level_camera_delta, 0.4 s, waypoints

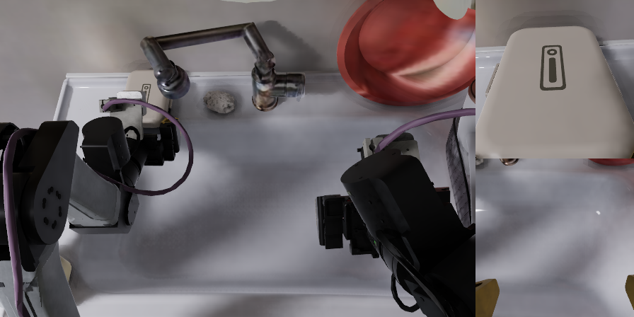R 136 541 224, -2 77 64, 100 -2 5, 94. L -216 690 458, 6 41 91, 100 -2 -6, 87. Camera 705, -6 88 48, 100 6 0

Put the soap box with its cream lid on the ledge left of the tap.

R498497503502501501501 L495503505501498500459
